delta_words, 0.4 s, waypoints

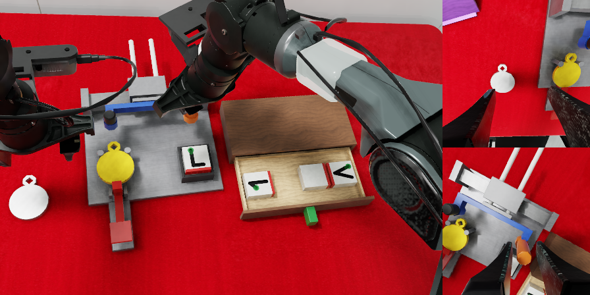R 33 588 405, -17 96 21, 77 0 64, 34. L -176 589 297, -1 100 7, 98 0 18, 74. Camera 690, 11 87 48, 99 -13 0

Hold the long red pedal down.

R right 4 up 22 near 9 tipaway 0 open 2 L right 0 open 1
